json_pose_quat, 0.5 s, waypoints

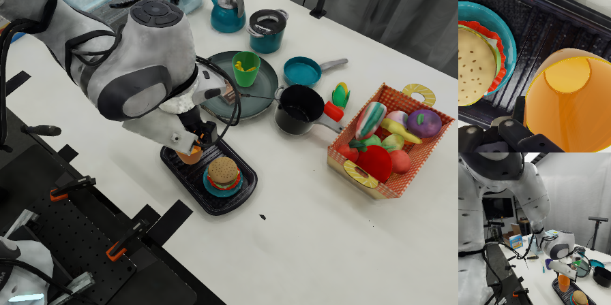R 432 -62 89, -1 0 -100, -26 97 0, 78. Camera 233 -360 691, 35 30 -89, 64 -77 -1
{"arm": {"position": [0.432, -0.062, 0.089], "rotation": [0.005, 0.129, -0.992, 0.001], "gripper": 0.078}}

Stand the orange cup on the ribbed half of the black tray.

{"arm": {"position": [0.442, -0.063, 0.084], "rotation": [0.001, 0.126, -0.992, -0.002], "gripper": 0.038}}
